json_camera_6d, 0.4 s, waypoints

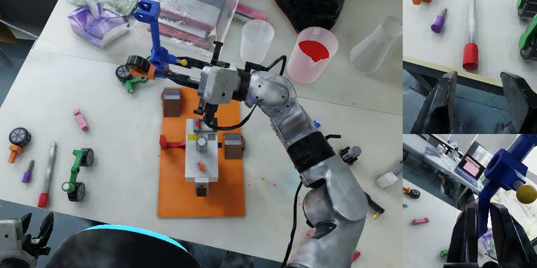R -56 -107 472, -97 -26 3, 24 -93 -28, 10. L -343 176 632, -4 -58 81, 100 -5 1, 39. Camera 682, 0 -37 -93
{"right": {"position": [-0.056, -0.107, 0.472], "rotation": [-0.099, 0.260, -0.960, 0.237, -0.931, -0.277], "gripper": 0.010}, "left": {"position": [-0.343, 0.176, 0.632], "rotation": [-0.033, -0.811, -0.585, 0.999, -0.050, 0.012], "gripper": 0.039}}

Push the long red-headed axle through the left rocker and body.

{"right": {"position": [-0.056, -0.107, 0.472], "rotation": [-0.100, 0.260, -0.960, 0.237, -0.931, -0.277], "gripper": 0.000}, "left": {"position": [-0.352, 0.157, 0.664], "rotation": [-0.016, -0.807, -0.590, 1.000, -0.025, 0.007], "gripper": 0.040}}
